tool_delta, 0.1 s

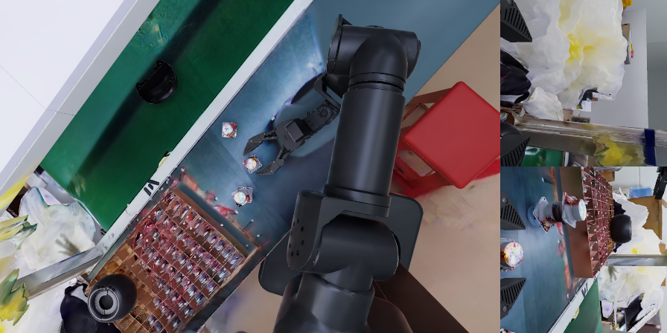R -137 839 -7, -79 31 -54, -56 1 83, 61. L -541 613 -570, -86 25 45, 47 2 88, 108. Camera 853, -17 99 -2, 99 17 0

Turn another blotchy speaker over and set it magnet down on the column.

R500501500500500500497
